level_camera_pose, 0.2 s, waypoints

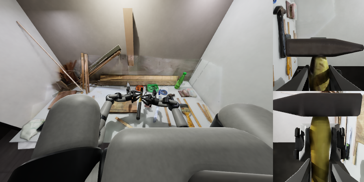R 38 478 388, -94 0 33, 0 100 0, 25. L 37 479 427, 96 0 29, 0 -100 0, 25. Base. Camera 677, 0 72 70, 100 0 0
R510620347406500533500600500025 L509620357596500529500400500025 B500500500

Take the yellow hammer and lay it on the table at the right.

R510620347406500533500600500000 L509620357596500529500400500000
